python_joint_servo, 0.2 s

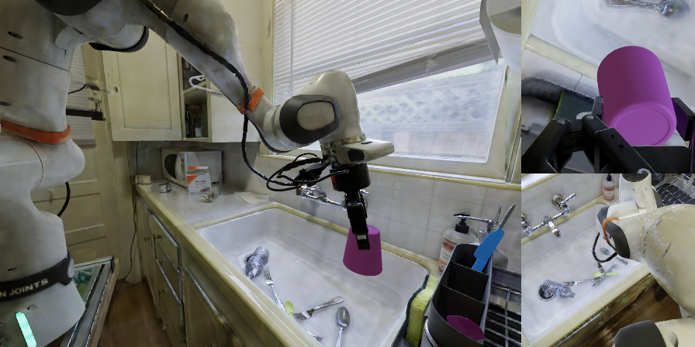R joints -25 18 3 -112 -13 145 37, 619 -262 348, 17 -20 -96, 76 65 0, 61. Camera 240 -533 566, 44 88 -18, 90 -44 0
arm.servo_j([-0.434, 0.309, 0.059, -1.959, -0.233, 2.523, 0.650])
arm.gripper.move(0.061)

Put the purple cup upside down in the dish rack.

arm.servo_j([-0.510, 0.312, 0.043, -1.795, -0.155, 2.345, 0.541])
arm.gripper.move(0.021)
